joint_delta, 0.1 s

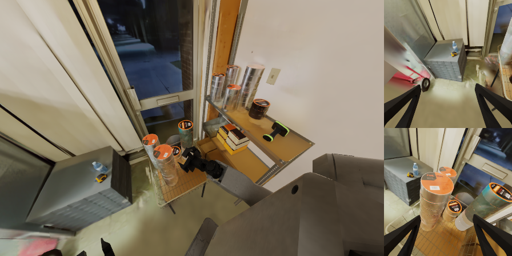R joints 30 -14 0 133 4 -35 1, 442 -243 41, 93 2 -37, 12 -96 26, 89. L joints -30 15 0 -133 -4 35 0, 444 249 37, 93 0 -38, -11 -95 -28, 90. Torso joints -135. Base. Head -51 43. Camera 180 -6 601, 46 -56 -69, -77 -63 -1

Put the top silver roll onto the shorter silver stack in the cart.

R500500500500500500500499 L500500500500500500500499 B505505511
